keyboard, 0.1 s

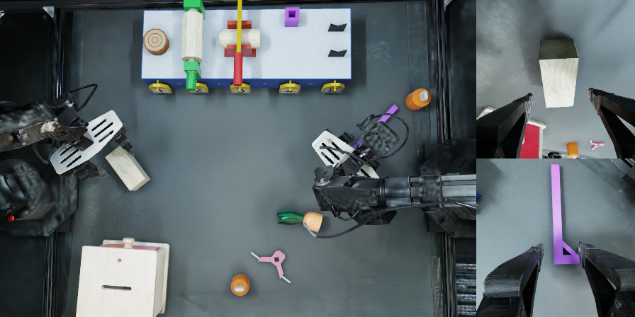R 203 817 91, 45 77 46, 71 0 -70, 36. L -301 798 60, 16 96 -21, 79 0 62, 61. Camera 868, -6 99 8, 100 6 0

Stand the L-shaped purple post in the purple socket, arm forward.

R> d5 f8 w5 x1 L> d1 f6 s1
